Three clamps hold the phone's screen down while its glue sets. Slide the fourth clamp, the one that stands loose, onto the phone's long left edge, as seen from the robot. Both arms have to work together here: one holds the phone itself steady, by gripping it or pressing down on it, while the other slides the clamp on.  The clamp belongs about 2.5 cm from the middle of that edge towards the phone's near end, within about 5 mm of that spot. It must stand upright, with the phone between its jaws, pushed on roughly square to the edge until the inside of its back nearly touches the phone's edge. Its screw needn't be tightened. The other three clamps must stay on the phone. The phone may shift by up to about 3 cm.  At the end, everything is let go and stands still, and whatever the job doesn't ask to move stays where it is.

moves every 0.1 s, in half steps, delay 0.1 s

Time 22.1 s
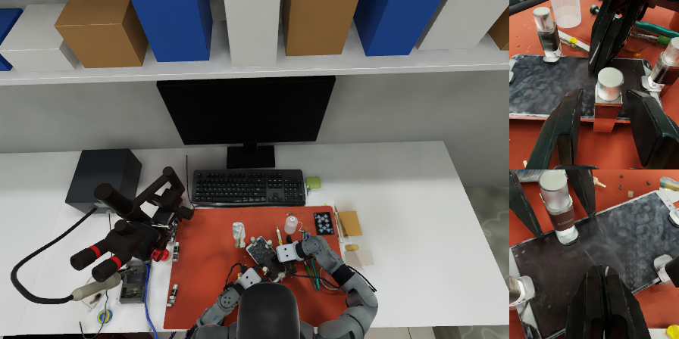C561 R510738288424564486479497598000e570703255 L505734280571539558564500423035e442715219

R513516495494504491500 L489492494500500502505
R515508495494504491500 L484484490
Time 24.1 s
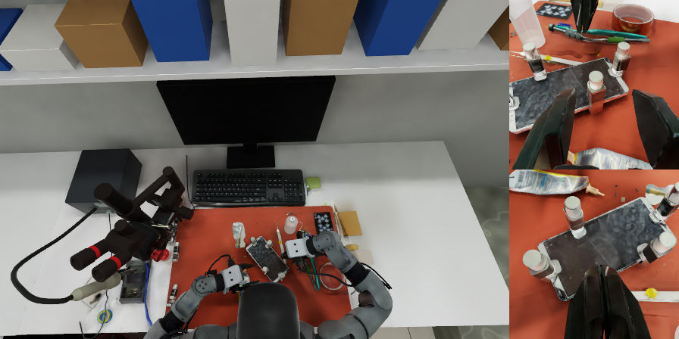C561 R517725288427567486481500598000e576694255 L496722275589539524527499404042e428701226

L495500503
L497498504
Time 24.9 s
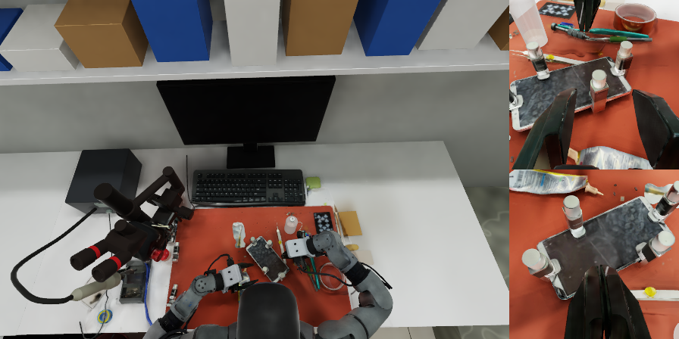C561 R517725288427567486482500598000e576694255 L495722275589539525527500404042e428700226

hold
hold
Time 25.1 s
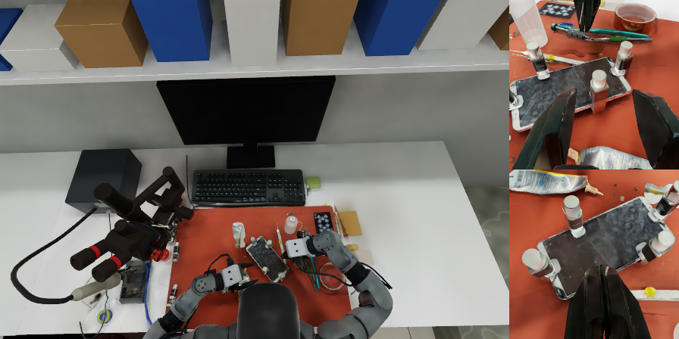C561 R517725288427567486482500598000e576694255 L495722276589539525527500404042e428700226

hold
hold
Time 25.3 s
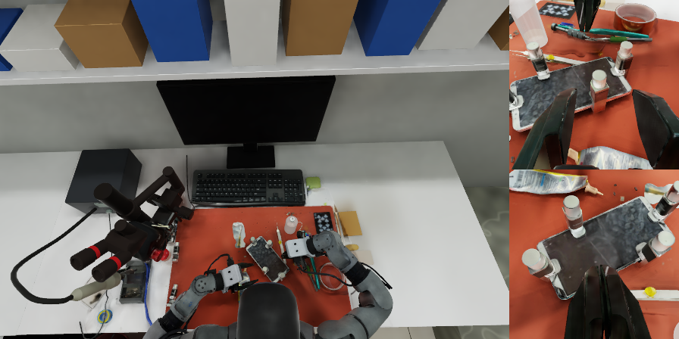C561 R517725288427567486482500598000e576694255 L495722276589539525527500404042e428700226

hold
hold
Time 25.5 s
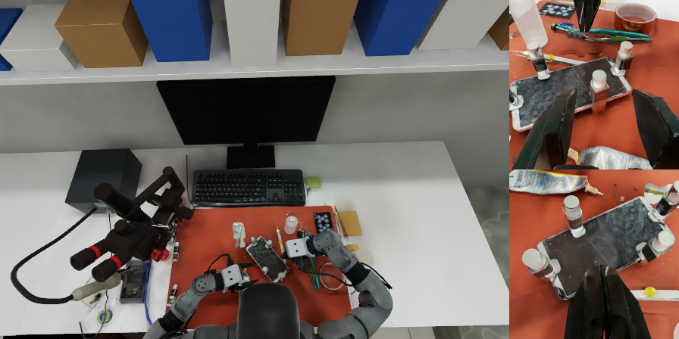C561 R517725289427567486482500598000e576694255 L495722276589539525527500404042e428700226

hold
hold
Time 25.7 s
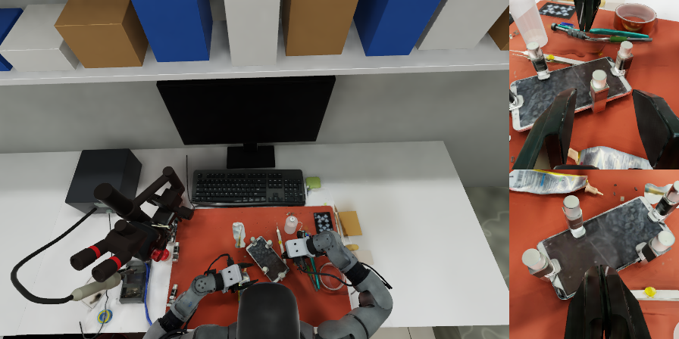C561 R517725289427567486482500598000e576694255 L495722276589539525527500404042e428700226

done
